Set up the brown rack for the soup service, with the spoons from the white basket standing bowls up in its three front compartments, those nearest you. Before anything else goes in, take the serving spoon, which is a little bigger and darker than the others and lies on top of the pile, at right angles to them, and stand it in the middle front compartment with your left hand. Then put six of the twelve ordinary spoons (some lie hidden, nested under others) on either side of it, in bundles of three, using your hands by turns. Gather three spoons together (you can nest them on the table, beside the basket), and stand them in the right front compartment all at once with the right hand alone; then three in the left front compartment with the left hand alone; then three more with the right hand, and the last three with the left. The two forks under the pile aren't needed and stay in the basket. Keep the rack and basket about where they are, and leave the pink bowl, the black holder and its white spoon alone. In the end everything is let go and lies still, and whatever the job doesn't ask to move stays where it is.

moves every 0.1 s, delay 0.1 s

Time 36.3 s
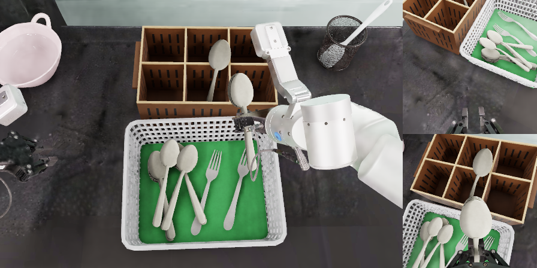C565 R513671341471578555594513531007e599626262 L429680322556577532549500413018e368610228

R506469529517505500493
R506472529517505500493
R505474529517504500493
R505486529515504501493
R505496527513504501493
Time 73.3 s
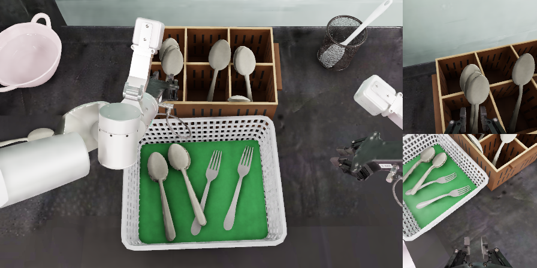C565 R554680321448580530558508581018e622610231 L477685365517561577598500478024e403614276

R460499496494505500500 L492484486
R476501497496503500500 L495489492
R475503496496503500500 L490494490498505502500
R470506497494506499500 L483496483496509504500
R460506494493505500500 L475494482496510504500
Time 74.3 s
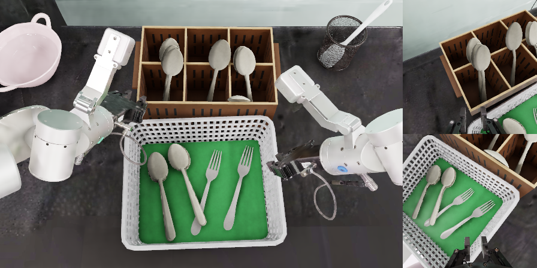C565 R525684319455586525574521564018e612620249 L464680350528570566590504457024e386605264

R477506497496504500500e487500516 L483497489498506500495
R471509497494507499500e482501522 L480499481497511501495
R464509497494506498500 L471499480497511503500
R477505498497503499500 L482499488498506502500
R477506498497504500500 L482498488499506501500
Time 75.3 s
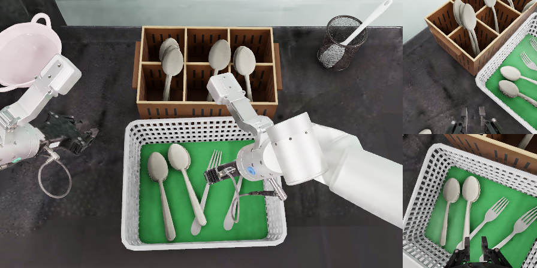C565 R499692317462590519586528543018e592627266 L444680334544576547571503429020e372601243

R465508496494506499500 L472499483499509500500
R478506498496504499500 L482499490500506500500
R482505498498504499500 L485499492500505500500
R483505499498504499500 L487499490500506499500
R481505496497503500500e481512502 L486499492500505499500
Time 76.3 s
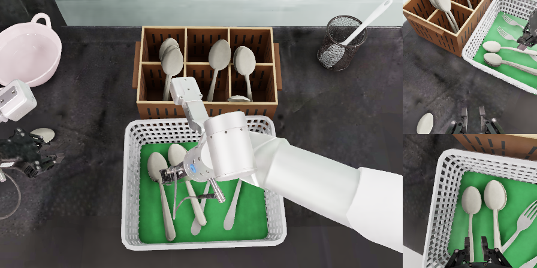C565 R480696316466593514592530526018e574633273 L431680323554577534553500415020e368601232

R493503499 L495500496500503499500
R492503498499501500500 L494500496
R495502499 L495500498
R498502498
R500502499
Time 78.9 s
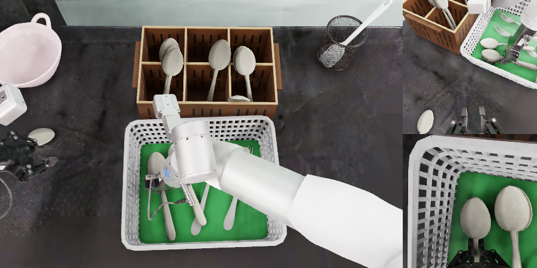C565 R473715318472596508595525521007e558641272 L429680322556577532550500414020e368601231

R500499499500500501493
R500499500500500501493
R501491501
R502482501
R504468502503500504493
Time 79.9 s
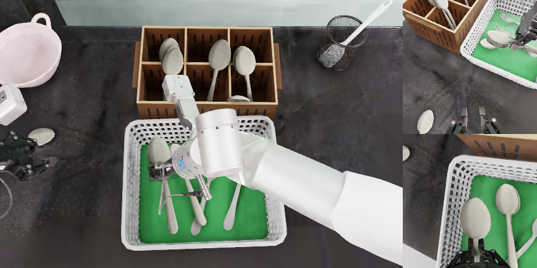C565 R475695317461591514591535522007e570638271 L429680322556577532550500414020e368601231

R500498501
R500498501
R500498501
R500498501
hold
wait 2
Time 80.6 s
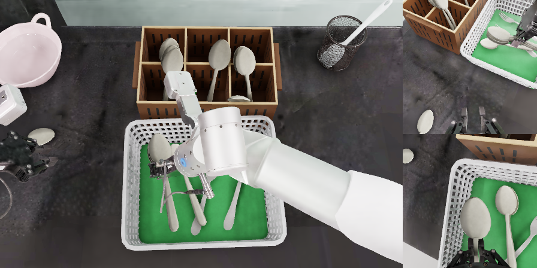C565 R475693318461591515591535523007e574637270 L429680322556577532550500414020e368601231

hold
R510488511507498504493
R520475522514496508493
R527471526515497509493
R526471525515496508493
R525472525516496507493
R525471525516497508493
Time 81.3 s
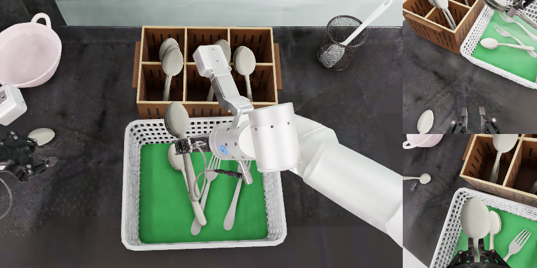C565 R486680330448579534584539539007e587635266 L429680322556577532550500414020e368601231

R526472524516497508493
R527472525516497507493
R526472525516498507493
R526471526517498507493
R526473526517498506493
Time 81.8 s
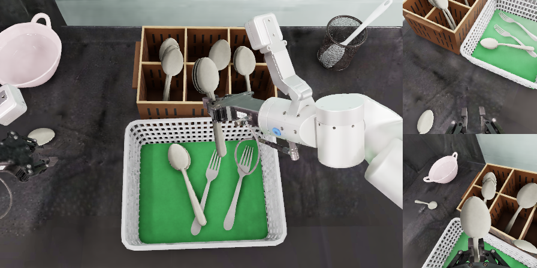C565 R498664343436557552576534556007e600631257 L429680322556577532550500414020e368601231

R527475526516499506493e513499486
R527482526515500506493e510502487
R526489525514500506493
R519495517509500503493
R519503518509501503493
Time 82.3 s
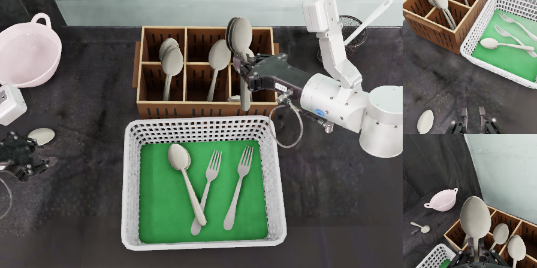C565 R511653355430533563571524566007e606630251 L429680322556577532550500414020e368601231

R519505521512500504493
R520511520510501503493
R515509515507500503493
R511508511505500502493
R510507510505501502493
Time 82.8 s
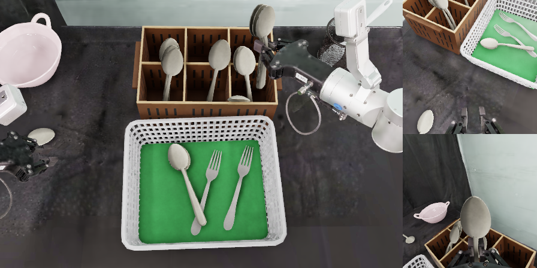C565 R520654364429517568570515570007e605633251 L429680322556577532550500414020e368601231

R507506508504500502493
R505506506503500501493
R504504505
R504504504502500501493
R504503505503500501493
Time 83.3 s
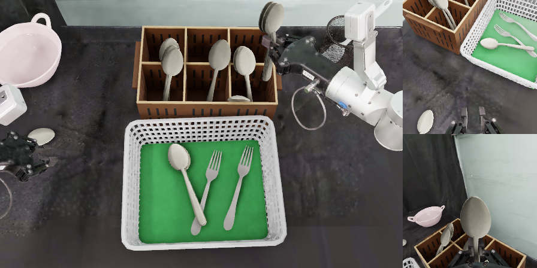C565 R524655368429510570570511570007e603635251 L429680322556577532550500414020e368601231

R504504505502500501493
R502503503
R501503501
hold
hold
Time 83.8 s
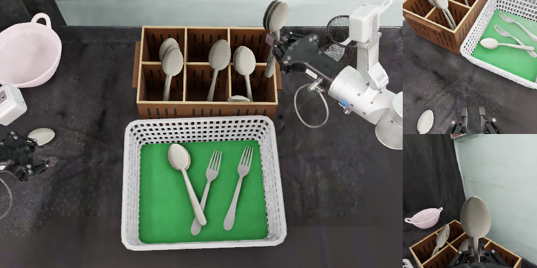C565 R525656370429509570570511570007e602636252 L429680322556577532550500414020e368601231

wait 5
R499514499
R498529498
R498538498
R499537499
R500522499
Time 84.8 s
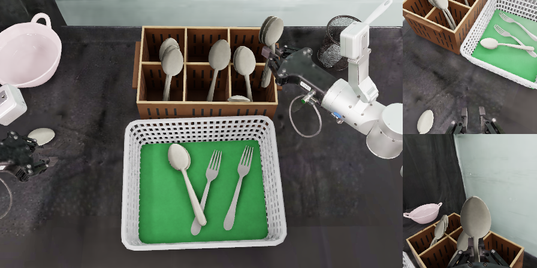C565 R524669369429508570570510571007e599639252 L429680322556577532550500414020e368601231

R500520499
R500519500
R500523500
R500513500
R500510500
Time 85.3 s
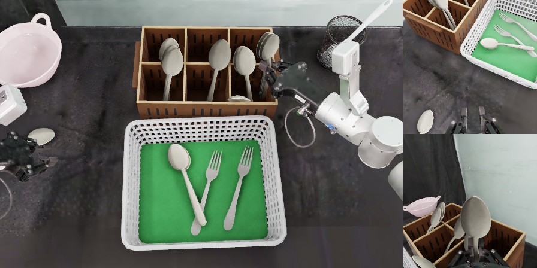C565 R524678369429508570570511570007e595643253 L429680322556577532550500414019e368601231

R500510500
R500512500
R500509500
R500508500
R500505500
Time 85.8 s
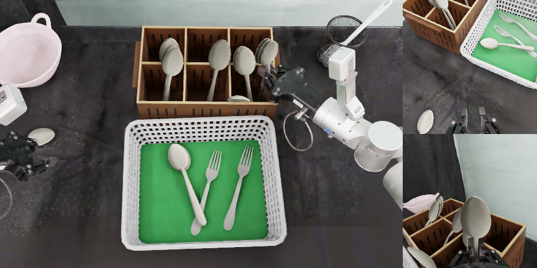C565 R525682369429508570570511570007e593644254 L429680322556577532550500414019e368601231

R500505500
R500506500
R500507499
R499504499500500500540
R500501500501500500540
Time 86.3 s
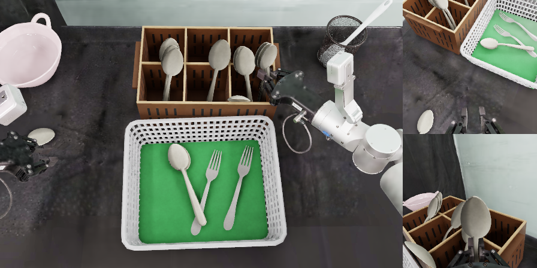C565 R525684369429508570570511570011e592645254 L429680322556577532550500414019e368601231

R500501500500500500534
R500501500500500500515
R500501500500500500505
hold
hold
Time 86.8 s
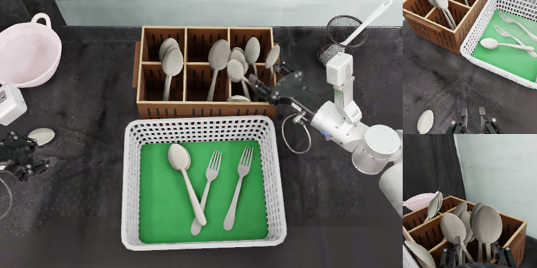C565 R524684369429508570570510570049e591646254 L429680322556577532550500414019e368601231

hold
hold
hold
hold
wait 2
R508499493 L513500500496494499500
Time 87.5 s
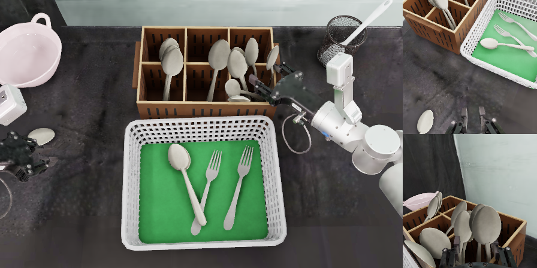C565 R524685369429508570570510570049e593645253 L429680322556577532550500414019e368601232

R516499485 L525500500492488499500
R525497479 L531500499491488499500
R526495476 L529500499492488499500
R520496483 L521501498494492499500
R519495482497499493505 L521502498494491499500
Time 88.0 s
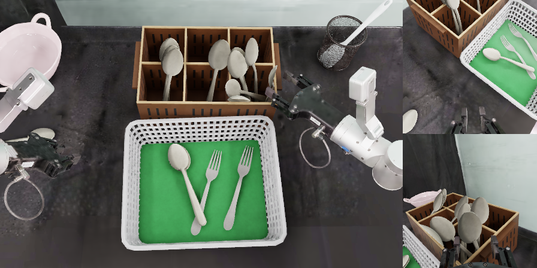C565 R534683360429508570570510571049e602641245 L440680322550580533568487428019e370600237

R522491477493497487505 L524504500493487499500
R519490483496498490500 L521503498495492499500
R517488484496498490505 L521506497495492499500
R519492477493496486505 L523509499493487498500
R518489486497497490500 L520507497495492499500
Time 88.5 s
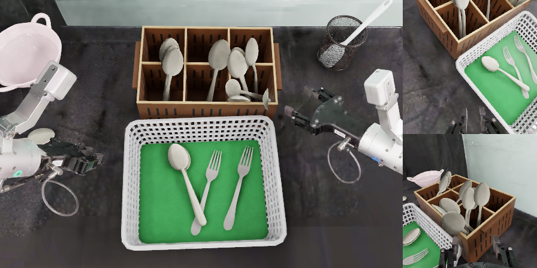C565 R543681348430532563568505573057e613631238 L450682322544583535582478448019e372601243

R516492484496497491505 L519507498495492499500
R520497476493495487505 L524509500494487498500
R517494484496497490500 L520508498496492499500
R517496484496497491505 L520509497495492499500e508510515
R521500477493494487505 L523510500494486498500e512512519
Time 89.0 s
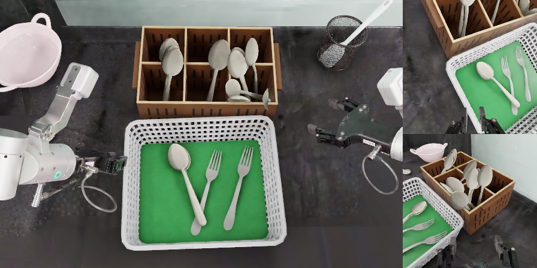C565 R551680338432550554563501578063e620621231 L459686322539585535590473466019e376602252

R518497485495496491500 L520508498496491498500
R516495485496496492500 L520508497496492499500
R521499476493494488500 L523510499494487498500
R518496485495496491500 L520508498496491498500
R516496485495495492500 L518509499496490499500
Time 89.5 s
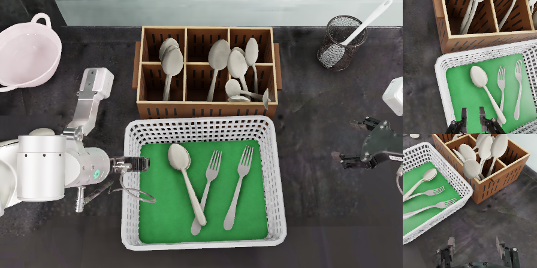C565 R560680328438567542556500583066e622615228 L469689322535587536594468486019e382607259

R520499478493493489500 L522510500495487499500e516521515
R517497485496496491500 L520508499496492499500e512523510
R507496496499499497500 L520509497496491497500
R501498500 L518509499496488498500
L519508498496490499500
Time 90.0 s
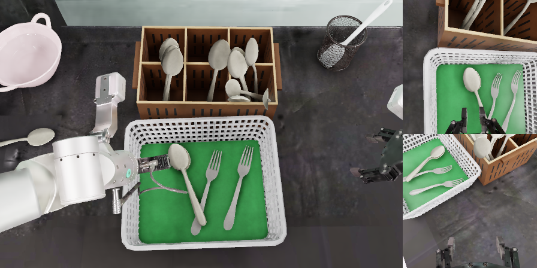C565 R566680321444576532550500587066e623611226 L478694322529589537593465510019e389615265

L512505499498495499500e509523501
L510504499499496499500e507526497
L510507498498493498500
L511505498498494499500
L508504499498496499500
